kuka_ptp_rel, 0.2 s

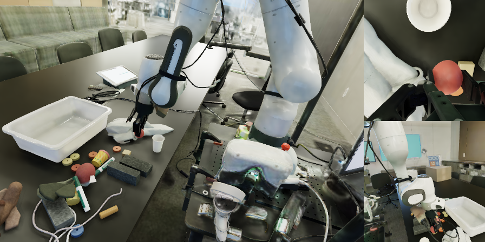R joints -2 30 -1 -141 -2 178 -6, 494 -17 103, 13 0 -99, -10 100 -1, 38. Camera 181 675 644, 16 -84 -52, -95 -28 16

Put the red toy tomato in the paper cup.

PTP_REL {A1 -2.12, A2 -2.24, A3 0.48, A4 -3.95, A5 -0.06, A6 1.78, A7 -1.40}
GRIP(0.0)
